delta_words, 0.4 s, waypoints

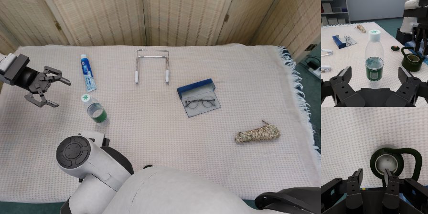R -236 740 95, -17 98 2, 97 17 -14, 42. L -358 660 346, 88 38 -29, -32 0 -95, 85. Camera 858, 0 91 41, 100 0 0

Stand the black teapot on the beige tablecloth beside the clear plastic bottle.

R left 10 down 60 away 2 ccw 2 tipright 1 open 1 L right 0 open 1
